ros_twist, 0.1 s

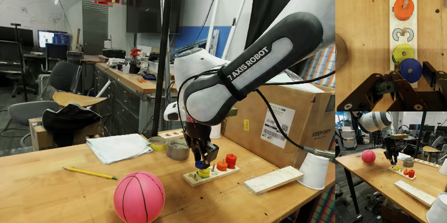R 559 -10 71, 0 -33 -95, -100 -1 0, 35. Camera 143 413 406, 80 -52 -30, -52 -85 10

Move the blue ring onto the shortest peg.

twist: {linear: {x: 0.000, y: 0.020, z: -0.026}, angular: {x: 0.00, y: 0.00, z: 0.00}}
gripper: {position: 0.025}
